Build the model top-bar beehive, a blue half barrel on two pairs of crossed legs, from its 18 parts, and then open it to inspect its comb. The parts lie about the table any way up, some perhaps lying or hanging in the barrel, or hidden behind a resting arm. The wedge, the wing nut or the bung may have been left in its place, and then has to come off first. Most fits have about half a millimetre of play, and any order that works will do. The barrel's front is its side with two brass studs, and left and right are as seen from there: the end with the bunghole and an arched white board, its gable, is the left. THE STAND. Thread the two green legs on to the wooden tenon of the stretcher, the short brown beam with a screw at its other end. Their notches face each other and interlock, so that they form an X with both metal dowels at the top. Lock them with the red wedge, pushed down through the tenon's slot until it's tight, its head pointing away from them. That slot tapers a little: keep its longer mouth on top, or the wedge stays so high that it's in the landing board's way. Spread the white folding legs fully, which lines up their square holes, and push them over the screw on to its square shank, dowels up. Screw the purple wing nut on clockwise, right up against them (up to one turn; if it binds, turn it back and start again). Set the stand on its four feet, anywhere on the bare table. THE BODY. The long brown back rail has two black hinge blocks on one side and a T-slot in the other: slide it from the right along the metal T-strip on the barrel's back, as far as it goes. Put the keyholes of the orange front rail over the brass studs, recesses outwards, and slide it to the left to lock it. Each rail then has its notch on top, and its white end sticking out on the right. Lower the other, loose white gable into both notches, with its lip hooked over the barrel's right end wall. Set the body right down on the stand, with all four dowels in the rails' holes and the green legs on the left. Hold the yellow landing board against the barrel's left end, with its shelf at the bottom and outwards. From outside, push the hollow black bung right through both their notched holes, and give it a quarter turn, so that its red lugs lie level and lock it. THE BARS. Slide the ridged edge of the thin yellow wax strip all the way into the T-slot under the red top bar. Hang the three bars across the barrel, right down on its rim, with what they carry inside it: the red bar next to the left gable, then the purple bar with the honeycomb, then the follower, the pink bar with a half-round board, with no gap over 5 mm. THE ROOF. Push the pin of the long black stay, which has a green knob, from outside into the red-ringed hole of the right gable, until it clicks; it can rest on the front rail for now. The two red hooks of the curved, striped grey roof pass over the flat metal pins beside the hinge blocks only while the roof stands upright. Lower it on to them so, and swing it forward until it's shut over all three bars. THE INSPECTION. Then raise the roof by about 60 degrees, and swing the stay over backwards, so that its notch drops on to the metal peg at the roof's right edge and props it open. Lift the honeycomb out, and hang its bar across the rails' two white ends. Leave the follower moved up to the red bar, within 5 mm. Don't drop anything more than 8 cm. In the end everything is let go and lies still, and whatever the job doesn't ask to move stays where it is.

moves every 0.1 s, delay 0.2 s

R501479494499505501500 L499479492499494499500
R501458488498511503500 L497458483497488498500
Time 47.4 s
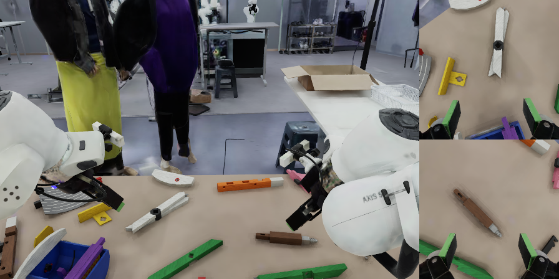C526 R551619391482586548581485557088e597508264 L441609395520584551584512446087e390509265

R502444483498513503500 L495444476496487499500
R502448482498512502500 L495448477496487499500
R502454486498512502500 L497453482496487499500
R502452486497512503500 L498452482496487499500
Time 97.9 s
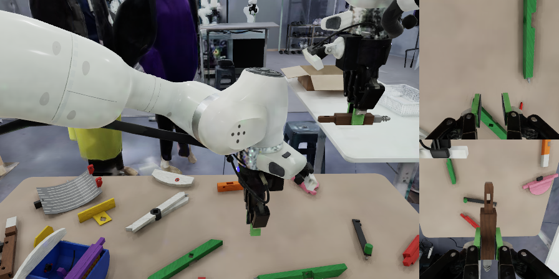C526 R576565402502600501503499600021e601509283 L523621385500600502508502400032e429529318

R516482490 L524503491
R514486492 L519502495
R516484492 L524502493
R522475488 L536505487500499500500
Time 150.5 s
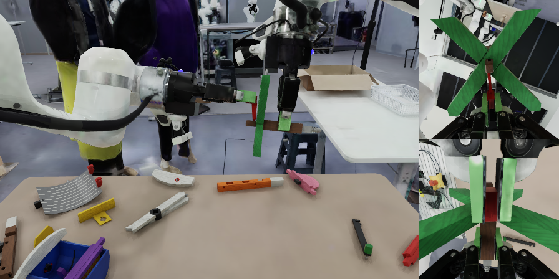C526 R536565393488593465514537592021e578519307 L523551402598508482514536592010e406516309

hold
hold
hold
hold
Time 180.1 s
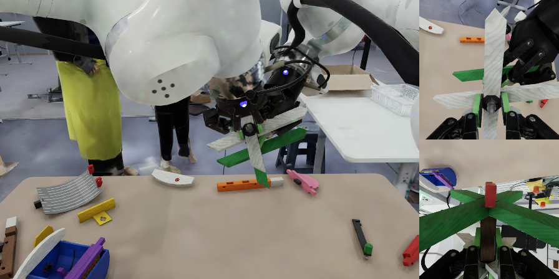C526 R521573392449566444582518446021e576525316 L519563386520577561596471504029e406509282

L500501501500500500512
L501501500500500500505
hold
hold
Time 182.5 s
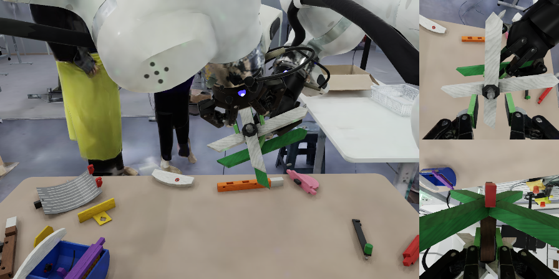C526 R521573391449565444582518446021e576525316 L518557381520577561596471504041e404508278

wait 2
L485488498499508503500
L472477497498515506500
L463474496498516506500
L467485494498514506500
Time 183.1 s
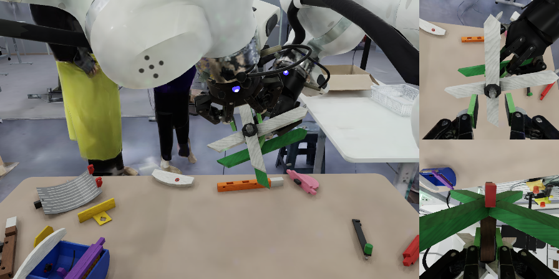C526 R521573391449565444582518446021e576525316 L512552381523578558597476494041e402508275

L479494496498510504500
L475495497498511504493
L470497495498513506493
L471499495498511504495
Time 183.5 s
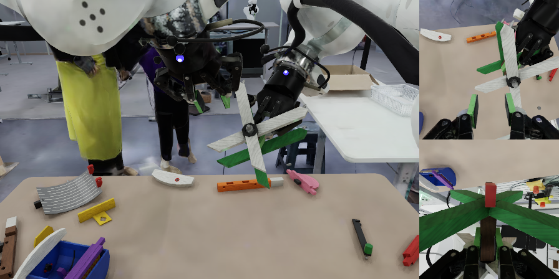C526 R521573391449566444582518446021e576525316 L501547380527581552596483477039e394508268

L472502496499510504500
L471507495499512505500
L470506496498511505500
L470507496498511504494
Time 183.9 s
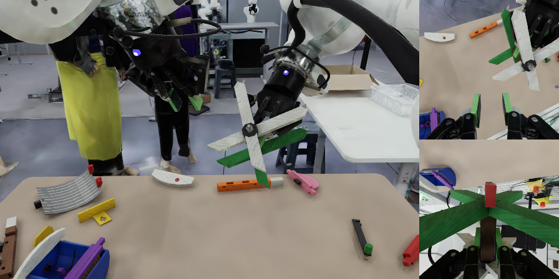C526 R521573391449566444582518446021e576525316 L488548378529584545591490461033e388509264

L472512495498512505494
L473513497499511504495
L473513496499511504500
L473516495498513505500
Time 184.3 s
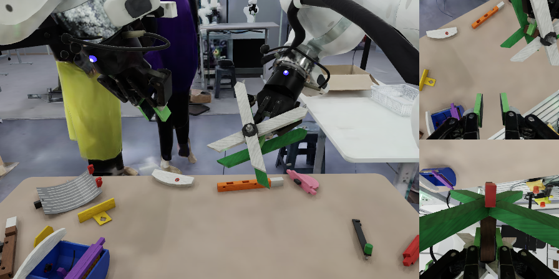C526 R521573391449566444582518446021e576525316 L476551377530587539585495448027e382510261

L476516497498511505500
L477516498499511504495
L476519496499512505495
L476518497499510504500
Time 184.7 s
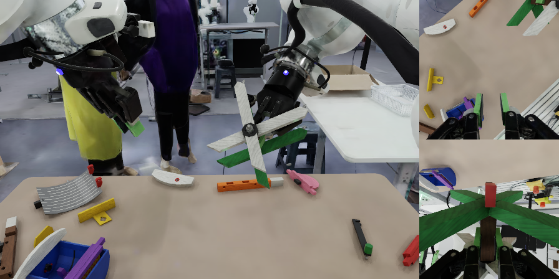C526 R521573391449566444582518446021e576525316 L465558376529590532574500432026e376511259

L478518497499511505500
L478521497499512506500
L478521499498510505500
L479521498499511504500
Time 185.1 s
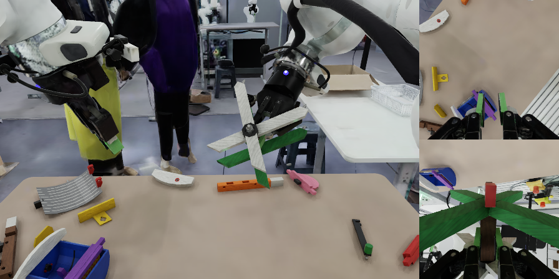C526 R521573391449566444582518446021e576525316 L455567374527593525561504421022e373512258

L478523496499513506500
L480522498499510505500
L482522498499510505495
L481525498499513505495
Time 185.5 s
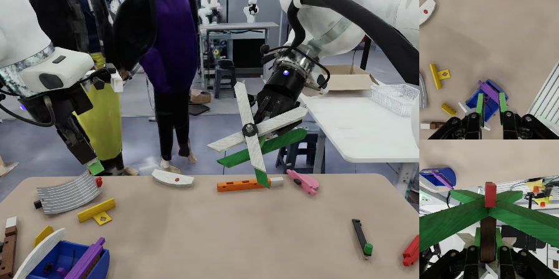C526 R521573391449566444582518446021e576525316 L445576374524595519547506412022e370513259

L482524499499511504500
L483523500499510504500
L484526498499512506500
L483527499499511505500
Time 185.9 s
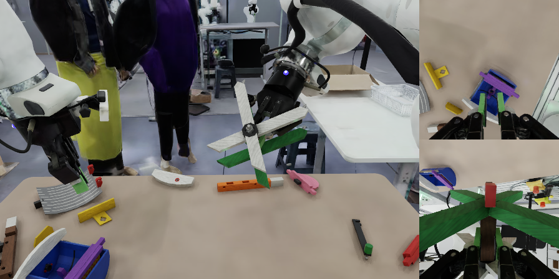C526 R521573391449566444582518446021e576525316 L438586373521597514530507405017e369513260

L484527501499510505500
L484528500499511505500
L486528500499511505500
L487528501500511505500
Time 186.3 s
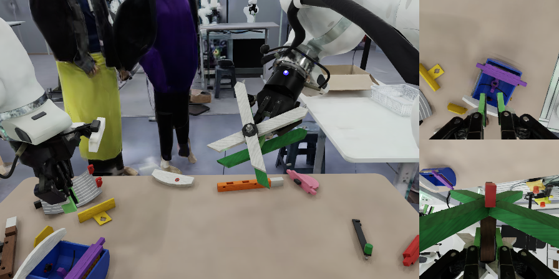C526 R521573391449566444582518446021e576525316 L431598372515599508513506401017e368513262

L486530500499512506500
L487529501499510505500
L488529502499511504500
L489528500500511505500
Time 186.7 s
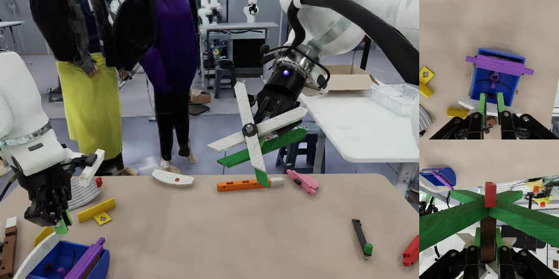C526 R521573391449566444582518446021e576525316 L426608371509599505498505400017e370512265

L490527500499509505500
L494516502500506503500
L496512503500504502500
L496512501500504502500
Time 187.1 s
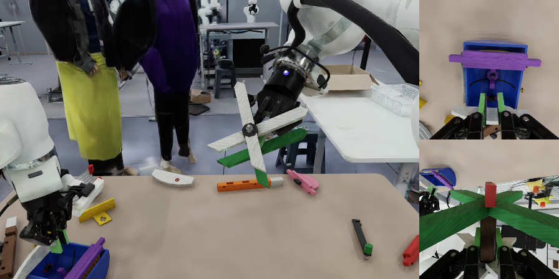C526 R521573391449566444582518446021e576525316 L422620371503600502483503402017e373510269

L496515500500504502500
L497511502
L497508502500502501500
L498507501
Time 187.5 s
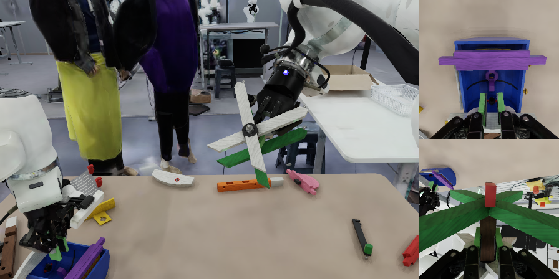C526 R521573391449566444582518446021e576525316 L420625371502600502478502402017e374510272

L499508502500502501500
L499508501
L497508501500502501500
L498504501
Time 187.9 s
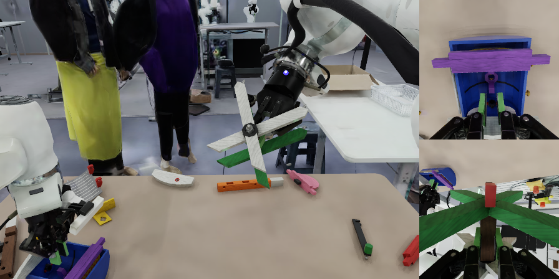C526 R521573391449566444582518446021e576525316 L420628371501600501475502403017e375510273

L499501502
hold
hold
hold
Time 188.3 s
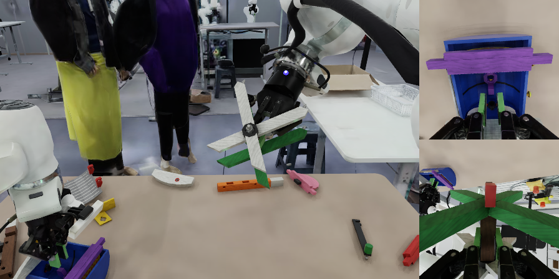C526 R521573391449566444582518446021e576525316 L419629371500600501474502403017e376509274

L499508501500500502500
L498514500
L500513500
L500509500
L500507499
L500509500
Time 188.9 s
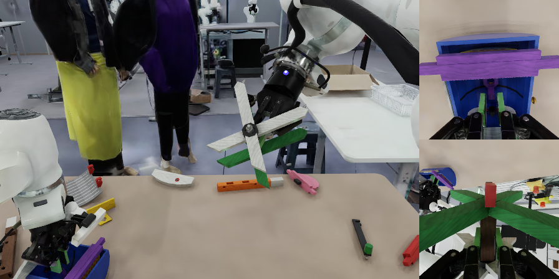C526 R521573391449566444582518446021e576525316 L419633371499600501474501403017e379509277

L501506500
L500505501
L500506500
L500509500
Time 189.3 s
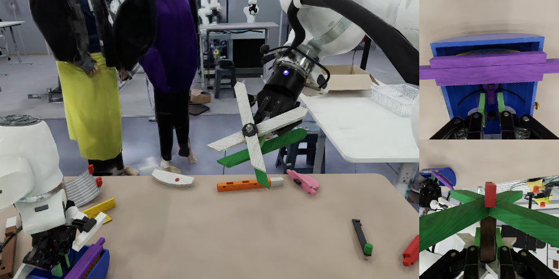C526 R521573391449566444582518446021e576525316 L419635371498600501474501403017e380509278

L501508500
L501504500
hold
L501500499500500500483
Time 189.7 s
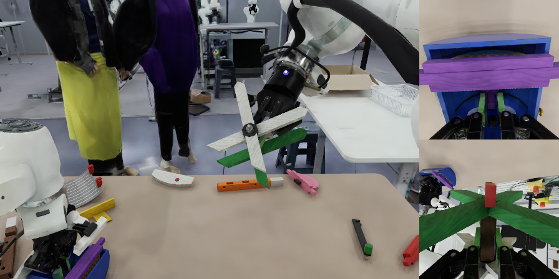C526 R521573391449566444582518446021e576525316 L418638371498600501474501403017e381509280

L501500499500500500483
L501500500500500500486
L500500500500499500491
L500500500500499500491
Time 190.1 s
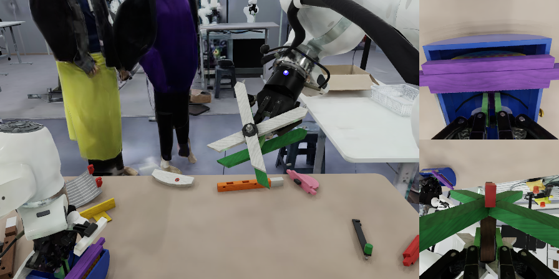C526 R521573391449566444582518446021e576525316 L419638371498600501474501403009e381509280

L500500500500500500491
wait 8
L500487500
L500474500
L499465499
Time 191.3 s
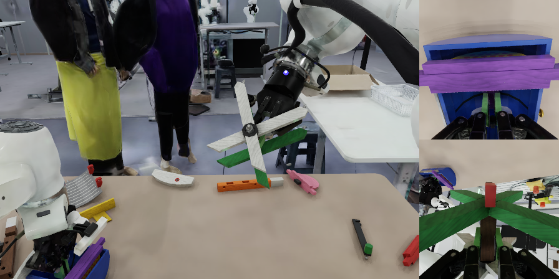C526 R521573391449566444582518446021e576525316 L419637371498600502474501403009e380509278

L498468498
L504470504500499501491
L510467509500497501491
L522467519499495500491
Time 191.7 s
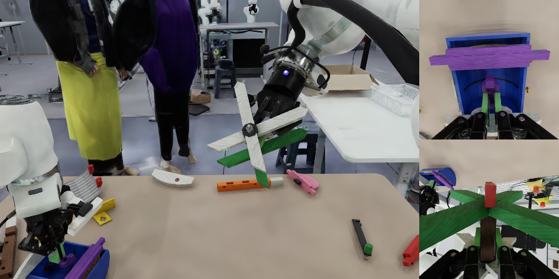C526 R521573391449566444582518446021e576525316 L419624372499600502475502403009e376509273

L530471525499494500491
L531488529499494500491
L528500526499495500491
L523505523500495500491
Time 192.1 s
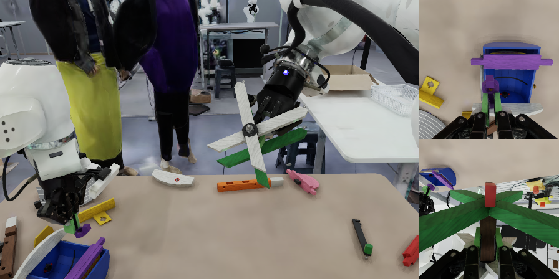C526 R521573391449566444582518446021e576525316 L430612381499600502482501402009e382509278

L522509522500495500491
L523516520500496500491
L521521520500496499491
L519522518500496499491
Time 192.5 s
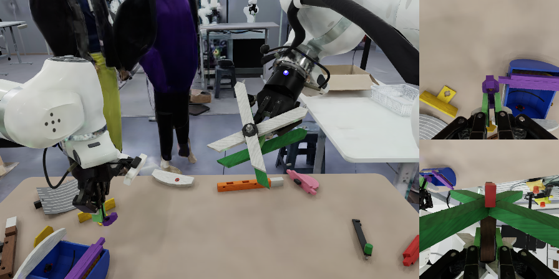C526 R521573391449566444582518446021e576525316 L440617390499600501489501401009e393509288

L515521514500496500491
L511521512500497500491
L510516509501497500491
L505507506
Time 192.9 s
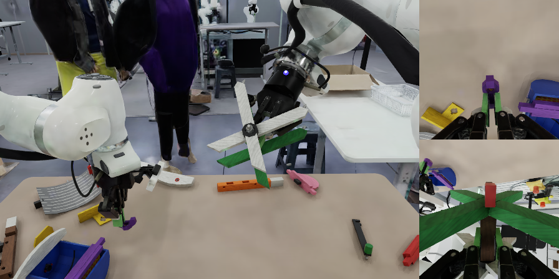C526 R521573391449566444582518446021e576525316 L446627396499600501494501400009e403511296

L503506503
L502508502
L502511503500499500491
L502509503
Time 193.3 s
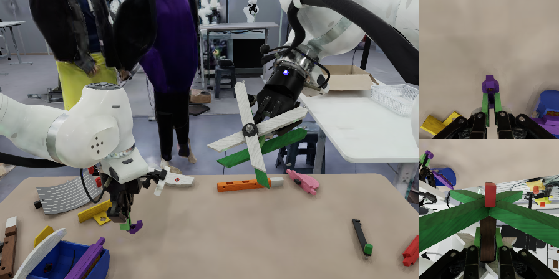C526 R521573391449566444582518446021e576525316 L448631397500600501496501400009e406512299

L502506502
L502505502
L502507502
L501507503
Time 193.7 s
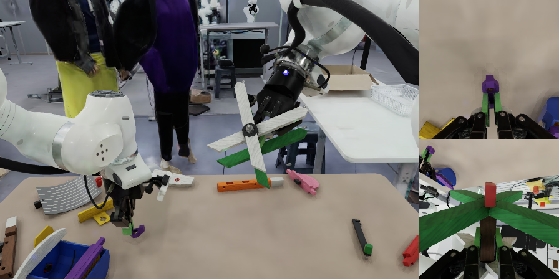C526 R521573391449566444582518446021e576525316 L449634398500600501496501400009e409513301

L501504502500499500491
hold
L501498501
hold
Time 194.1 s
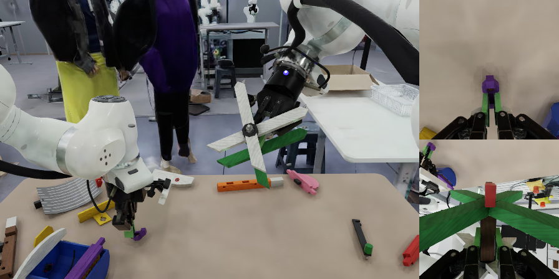C526 R521573391449566444582518446021e576525316 L449636398500600501497501400009e410514302

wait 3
L499502500
L499506500500500499491
L499508500
L500506500
L500504500
L501504500
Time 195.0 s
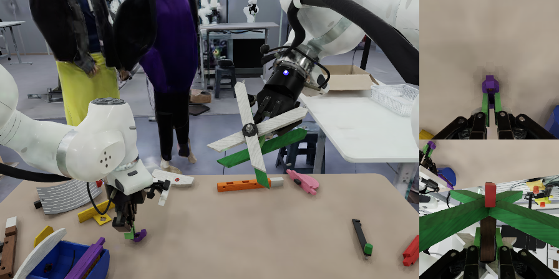C526 R521573391449566444582518446021e576525316 L449638398500600501497501400009e411514303

L500504501
L500502501
hold
hold
